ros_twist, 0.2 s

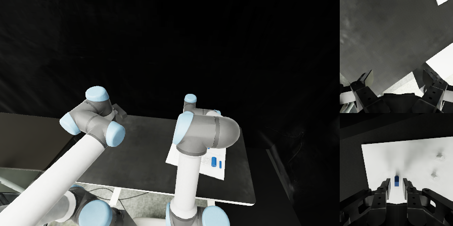R 635 -167 53, 1 0 -100, -34 -94 0, 22. L 336 246 307, 3 0 -100, -68 -74 -2, 85. Camera -127 -43 964, 70 1 -71, 3 -100 3

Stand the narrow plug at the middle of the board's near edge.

right_twist: {linear: {x: 0.002, y: -0.002, z: -0.036}, angular: {x: 0.00, y: 0.00, z: 0.00}}
right_gripper: {position: 0.022}
left_twist: {linear: {x: 0.000, y: 0.000, z: 0.000}, angular: {x: 0.00, y: 0.00, z: 0.00}}
left_gripper: {position: 0.085}
